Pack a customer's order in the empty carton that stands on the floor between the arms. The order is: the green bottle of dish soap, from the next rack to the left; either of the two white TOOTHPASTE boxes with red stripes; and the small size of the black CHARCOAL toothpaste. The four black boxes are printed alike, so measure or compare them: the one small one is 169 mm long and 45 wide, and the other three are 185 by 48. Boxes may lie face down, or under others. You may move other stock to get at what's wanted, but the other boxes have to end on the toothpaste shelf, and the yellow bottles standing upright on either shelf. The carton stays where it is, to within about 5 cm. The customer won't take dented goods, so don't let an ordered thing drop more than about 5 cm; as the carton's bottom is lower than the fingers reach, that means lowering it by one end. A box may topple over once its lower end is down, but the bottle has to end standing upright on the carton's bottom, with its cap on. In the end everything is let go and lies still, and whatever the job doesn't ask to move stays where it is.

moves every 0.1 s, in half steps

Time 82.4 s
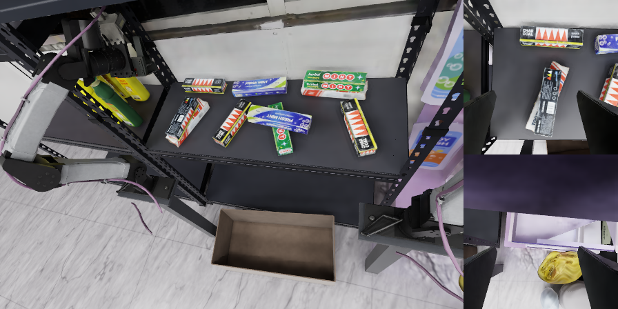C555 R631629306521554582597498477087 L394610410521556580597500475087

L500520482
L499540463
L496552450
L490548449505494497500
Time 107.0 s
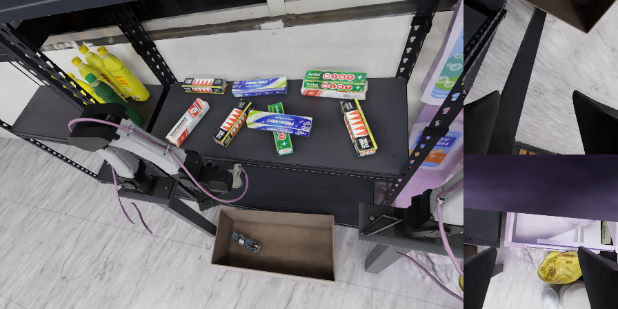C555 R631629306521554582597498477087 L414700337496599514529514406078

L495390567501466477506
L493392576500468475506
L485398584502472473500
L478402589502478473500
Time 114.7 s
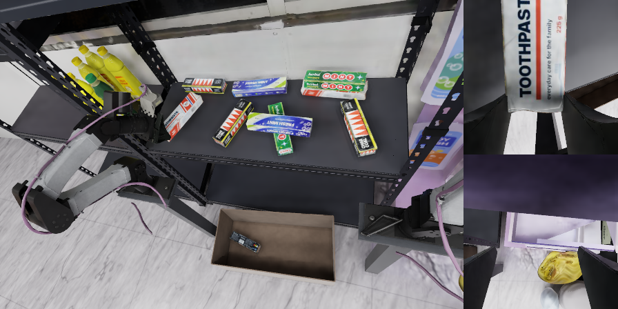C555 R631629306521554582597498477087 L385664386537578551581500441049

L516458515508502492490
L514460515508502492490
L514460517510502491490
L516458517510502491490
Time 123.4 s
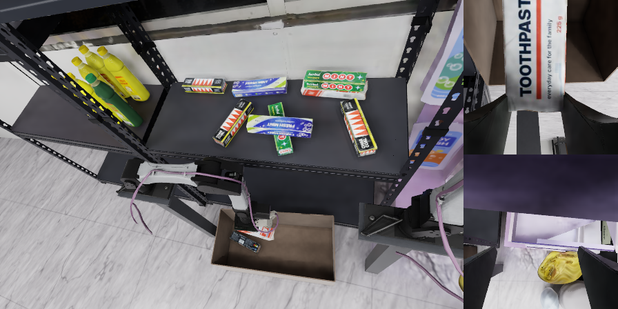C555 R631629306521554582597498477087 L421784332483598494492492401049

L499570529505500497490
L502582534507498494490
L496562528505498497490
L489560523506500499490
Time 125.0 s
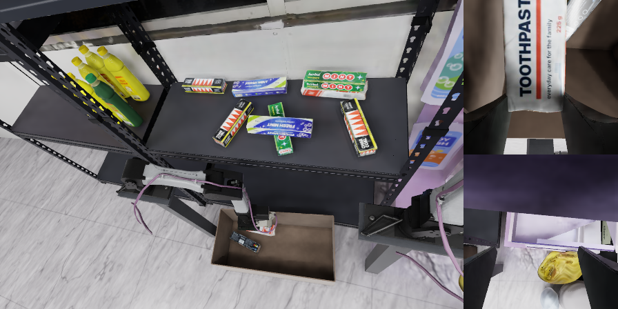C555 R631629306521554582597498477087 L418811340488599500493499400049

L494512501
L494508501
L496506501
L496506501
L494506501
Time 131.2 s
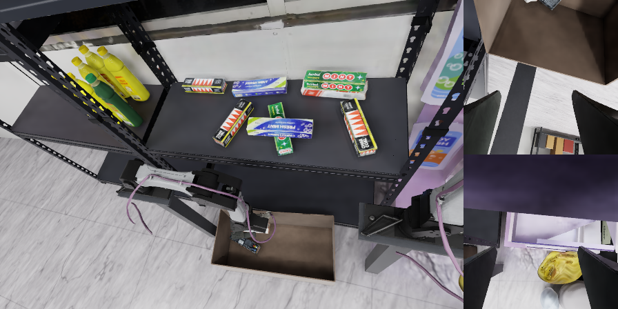C555 R631629306521554582597498477087 L415777330475595518508521403076

L507382470547460483500
L515376478545460475500
L519372483545462471500
L519364495545462471500
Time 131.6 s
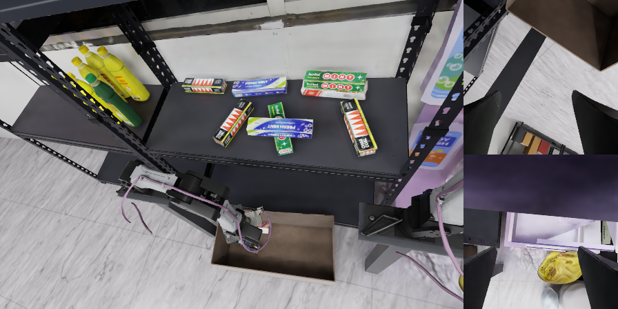C555 R631629306521554582597498477087 L412757326475590536524542412076

L521362503544464469500
L524362515540466468500
L524362525537468467500
L522362534533468467500
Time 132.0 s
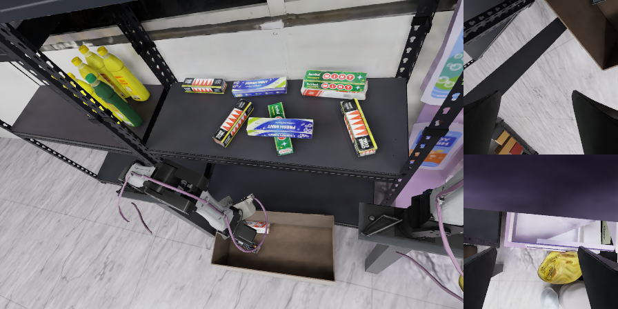C555 R631629306521554582597498477087 L413734328475584549541555427076

L520364541532468470500
L517366547532468470500
L517368554530466472500
L512370561530464472500
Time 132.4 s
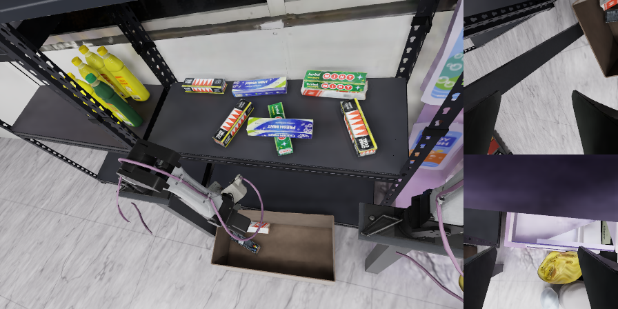C555 R631629306521554582597498477087 L413711334473577557556561444076

L511372563530464470500
L504376571530464470500
L500380576530464472500
L492386586530464472500
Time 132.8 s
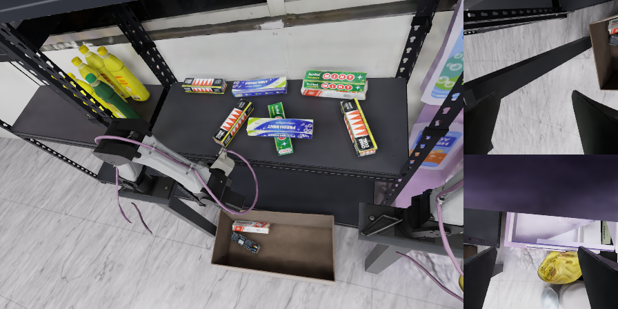C555 R631629306521554582597498477087 L412690344467572561571561466076

L487390592530464472500
L478398600533464474500
L473404605533464474500
L463416612533466476500
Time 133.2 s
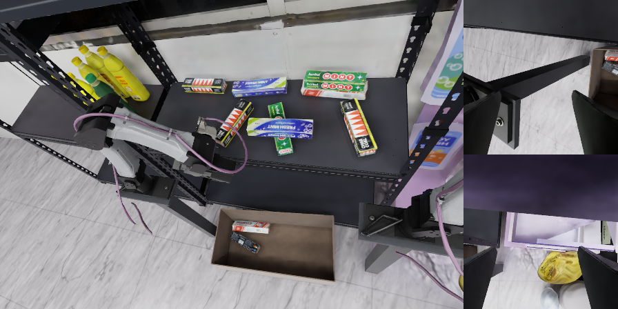C555 R631629306521554582597498477087 L408673359460568562582556491076

L453422616534466478500
L449434605533472484500
L450444594532476488500
L452452583529480491500
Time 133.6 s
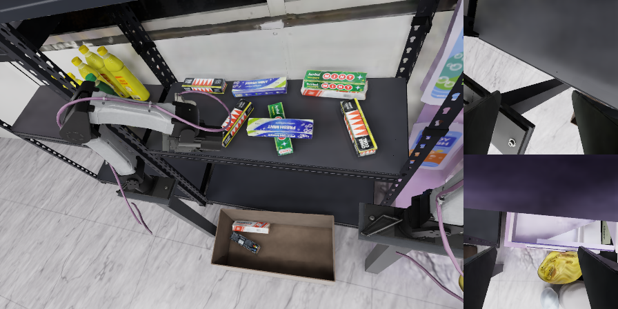C555 R631629306521554582597498477087 L401663374454564562586549514076

L463466562523488494500
L460464559523488494500
L453462562524484496500
L443456573526480496500
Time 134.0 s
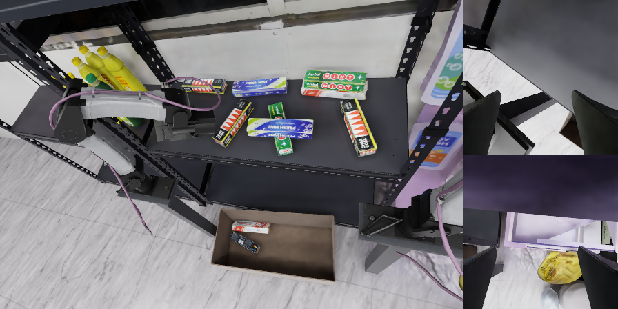C555 R631629306521554582597498477087 L395659383449560561586543528076

L441452573528480497500
L441448572529480499500
L444450567527482502500
L440438576529478501500
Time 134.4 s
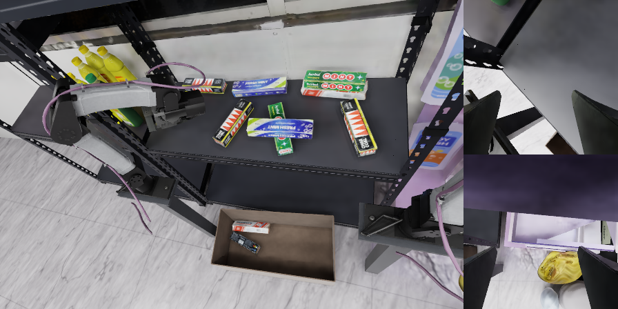C555 R631629306521554582597498477087 L386653393441555559580538546076

L438426585533474500500
L435412591539470499500
L433404590541470499500
L428400585539470501500
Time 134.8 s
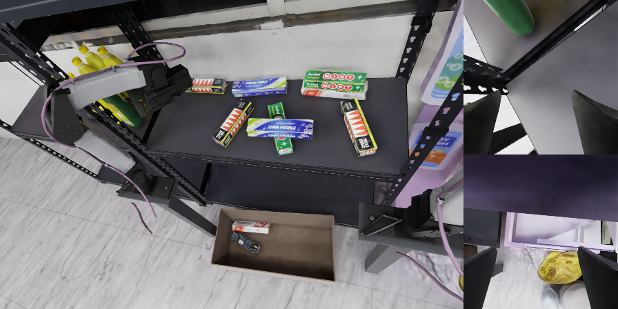C555 R631629306521554582597498477087 L376643406430549553569528567076

L422398578538468503500
L413398568538468503500
L407398557536466504500
L402402540534466504500
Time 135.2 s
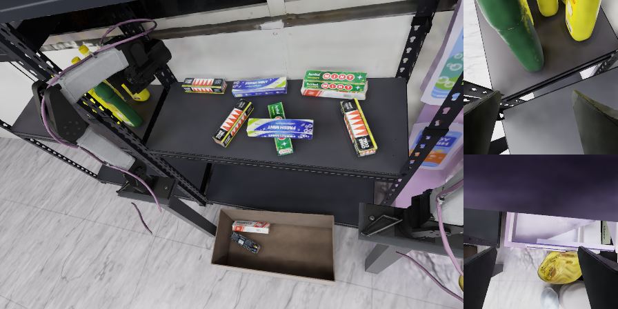C555 R631629306521554582597498477087 L362630416420542543553515583076

L404402527534468504500
L414416512528474506500
L425424503526478504500
L453442501520488506500
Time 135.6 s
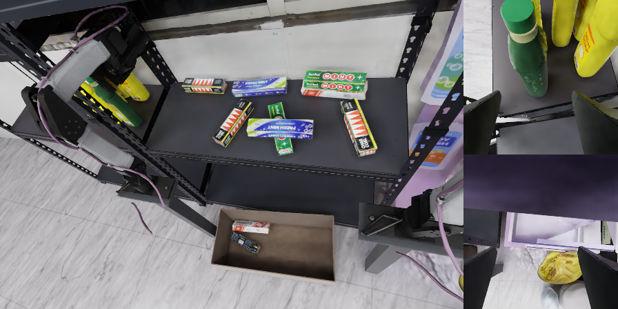C555 R631629306521554582597498477087 L349621418415539535539505592076

L473458500514494507500
L486468501510498506500
L488470501510498506500
L488472501510498506500
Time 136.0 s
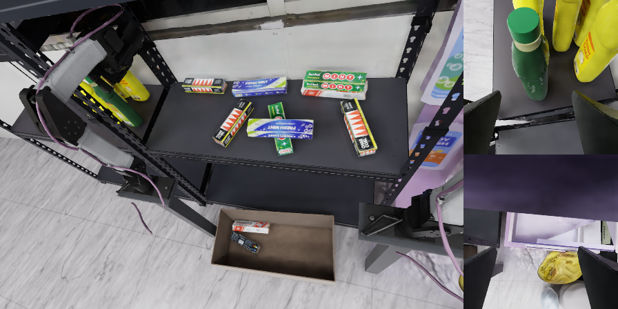C555 R631629306521554582597498477087 L348620419414538534538503592076

L488474501510498506500
L488474501510498506500
L488474501510498506500
L488474501510498506500
L488474501510498506500
L490476500507498504500
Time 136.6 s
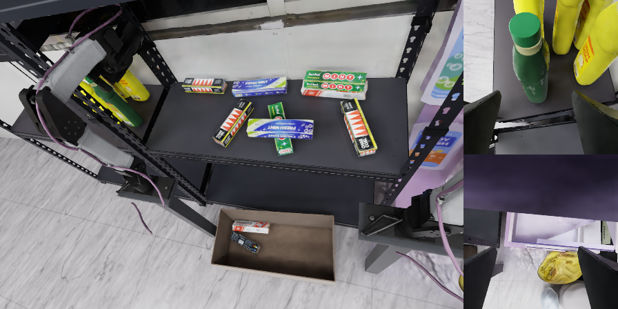C555 R631629306521554582597498477087 L348619419414537534538502593076

L494480499507500503500
L496488499
L498494499
L498498499
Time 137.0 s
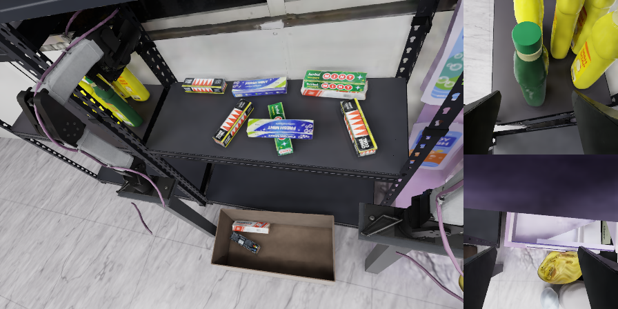C555 R631629306521554582597498477087 L347617419413535535538500592076

hold
hold
L480508503497494497500
L463514509496488491500
L455520509491486488500
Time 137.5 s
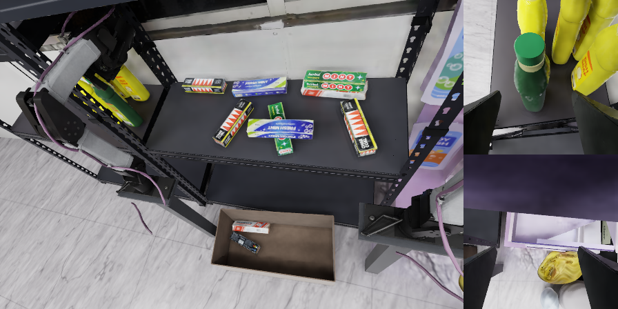C555 R631629306521554582597498477087 L342617420412536531533498595076

L459524508488490484500
L468524512488494484500
L474526510487496487500
L476524512487498489500
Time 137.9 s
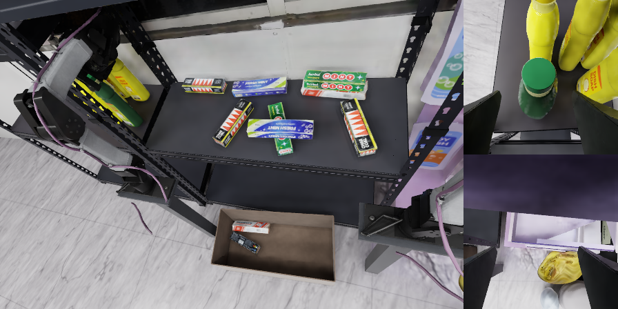C555 R631629306521554582597498477087 L335618420412540525526497596076

L477526514489496488500
L485524514489500490500
L493522514492502492500
L503518512492504492500
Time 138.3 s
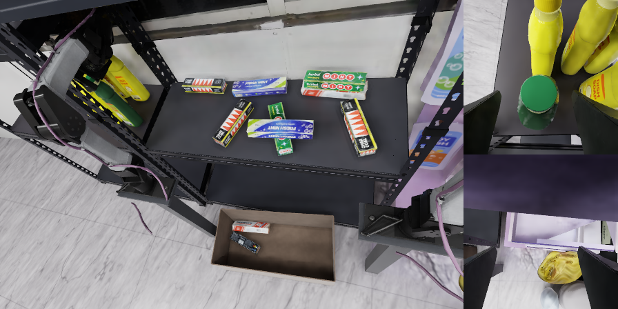C555 R631629306521554582597498477087 L331619422412543522523498597076

L506518507492504494500
L506518509494504493460
L506518509495502495460
L506518507495502495460
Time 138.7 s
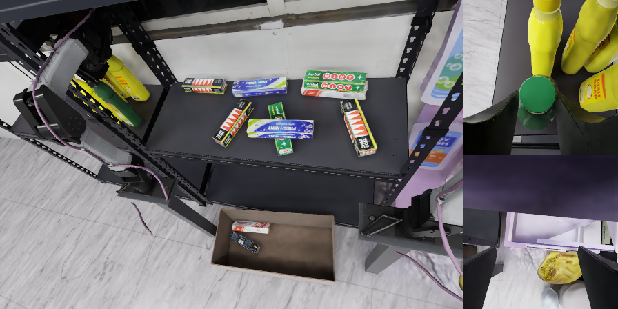C555 R631629306521554582597498477087 L331619422413543522524499597035

L508518506495502495463
L508518506493502496469
L508518506493502496469
L506518507493502496469
L505500505493502496490
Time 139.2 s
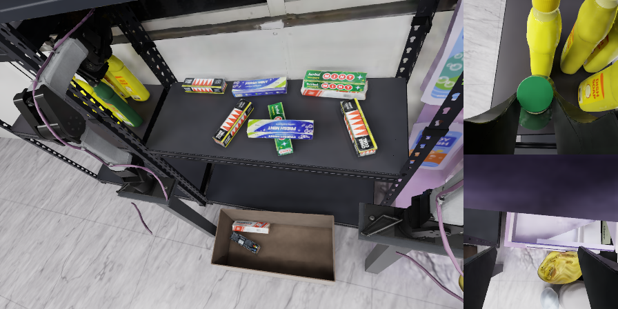C555 R631629306521554582597498477087 L331618422413544522524499597032

L505480505493502496490
L505464505495502497490
L501448506
L497450505505500503490
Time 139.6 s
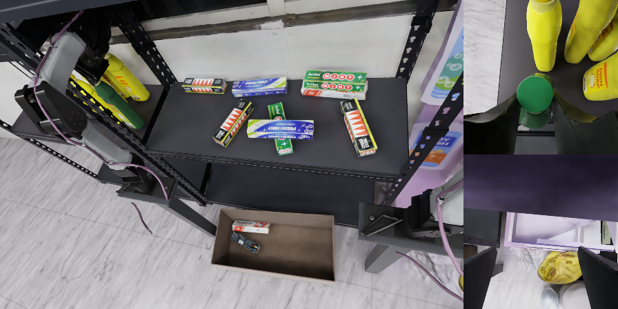C555 R631629306521554582597498477087 L333618422417551520526504596032

L492452508510498508490
L487456505511496512490
L484460502510496514490
L484462502508494515490
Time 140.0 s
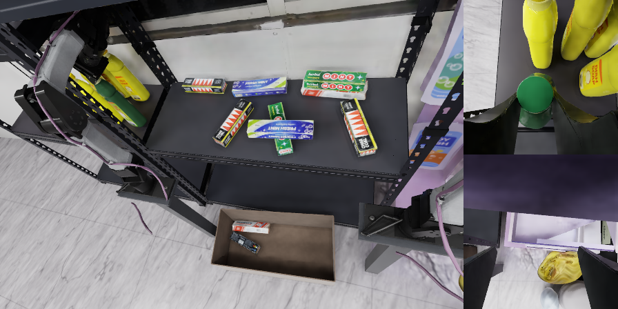C555 R631629306521554582597498477087 L334617423418553521527503596032

L484460500508494515490
L484460502510494514490
L484458502511496514490
L484458502511496514490
L484458502511494514490
L484458502512494516490
L484458502512494516490
L501456498512504518490
L519456495513514520490
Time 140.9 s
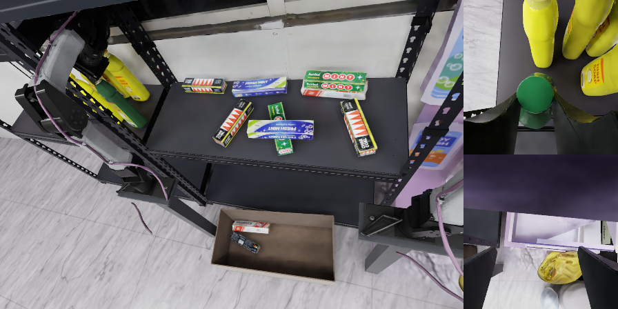C555 R631629306521554582597498477087 L335618423418553522528504596032

L534458488515522521490
L540456478513524522490
L536456471511524520490
L532456472511524522490
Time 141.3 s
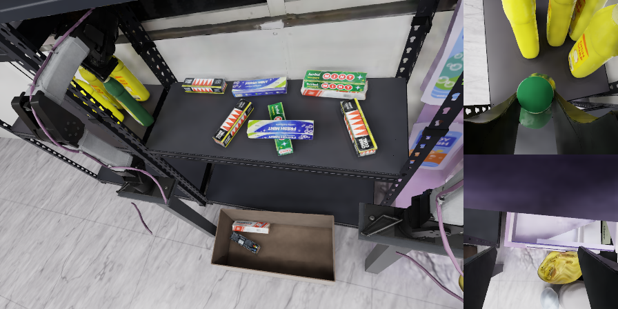C555 R631629306521554582597498477087 L345617422422551537544501590032

L533458474511524520490
L537458475513526520490
L545458471514530517490
L552458469514534517490
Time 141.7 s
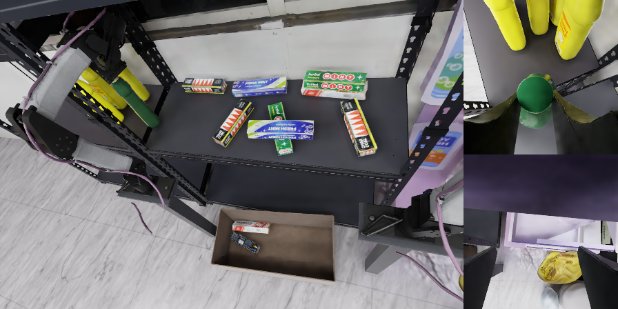C555 R631629306521554582597498477087 L355617419431549553561501579032

L555450462514538515490
L554446458513540513490
L528452469513526511490
L522452464511526510490
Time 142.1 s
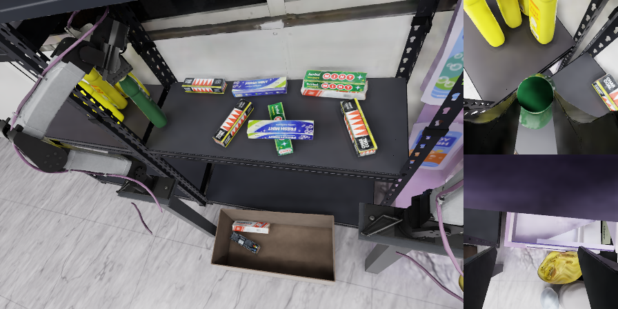C555 R631629306521554582597498477087 L367612414445548569578499563032

L527454457509532510490
L530448446508540508490
L529442440511542504490
L523442441511542504490
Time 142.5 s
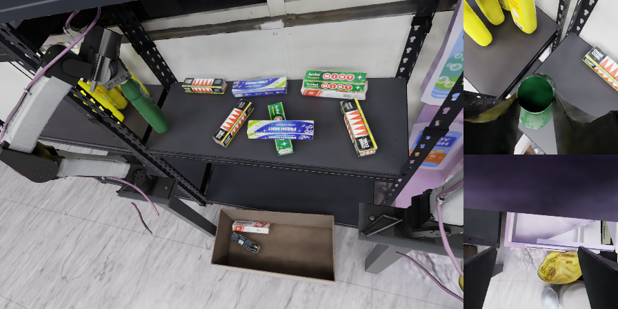C555 R631629306521554582597498477087 L374609404463549579591502541032

L522442444511544502490
L519440448512544499490
L515438449514544497490
L513442452513544495490
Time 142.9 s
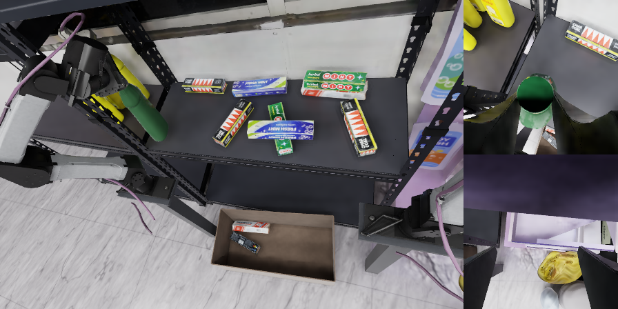C555 R631629306521554582597498477087 L379605394487550586599503514032

L514448454511544495490
L519456459511544495490
L524462463511544493490
L544472467509542494490
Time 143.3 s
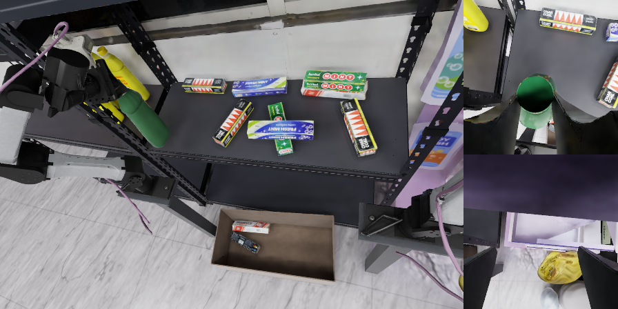C555 R631629306521554582597498477087 L384603385512550586599502485032

L558480468507540494490
L548482478508526492490
L554488483508516490490
L562496483508510490490
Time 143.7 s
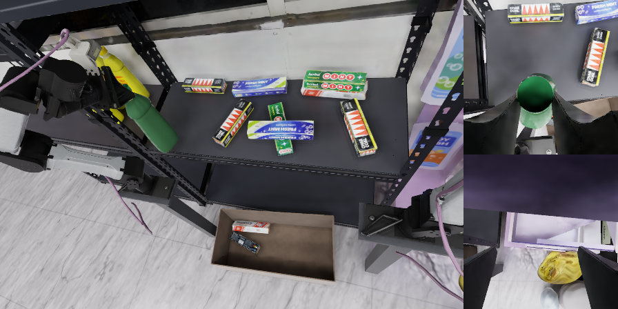C555 R631629306521554582597498477087 L393604378531551580593501464032

L572504483509510494490
L555502491509504494490
L555504489511500493490
L557508482512500491490
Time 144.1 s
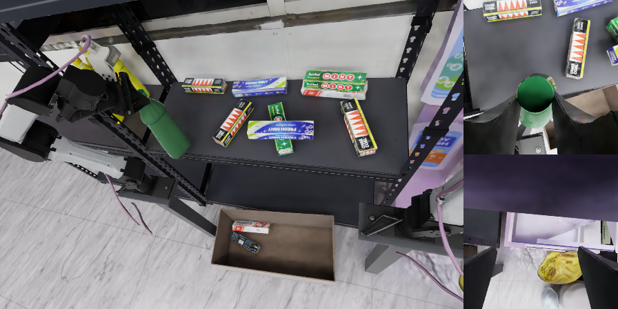C555 R631629306521554582597498477087 L404607373537553576589502455032

L566512476514502490490
L553506488512498489490
L551496480514498489490
L550492470514502489490
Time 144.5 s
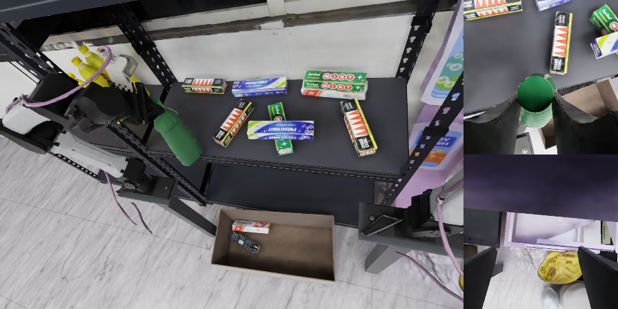C555 R631629306521554582597498477087 L414612367541553574587502450032

L558494458516506488490
L545484473513500485490
L542480469512500483490
L545478463512502483490
